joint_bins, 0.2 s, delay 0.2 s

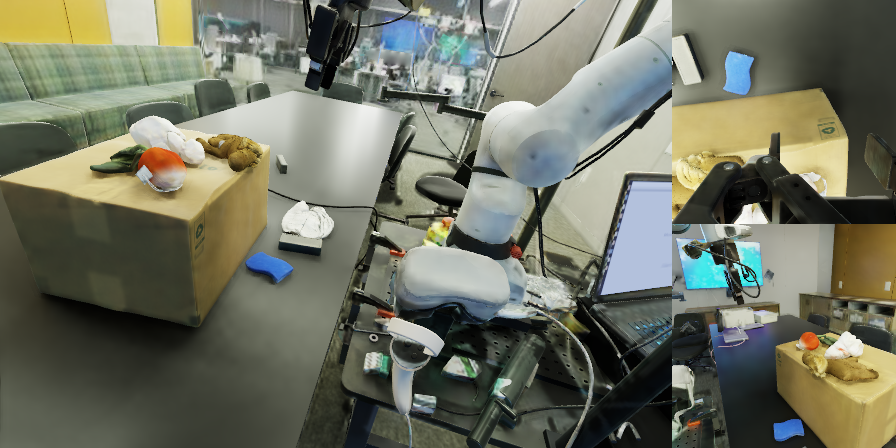R joints 7 -44 10 -145 10 114 10, 350 135 500, 19 5 -98, -3 100 5, 64. Camera 179 664 566, 17 -86 -49, -95 -28 15

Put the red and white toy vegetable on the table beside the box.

126 142 127 144 125 124 128 184
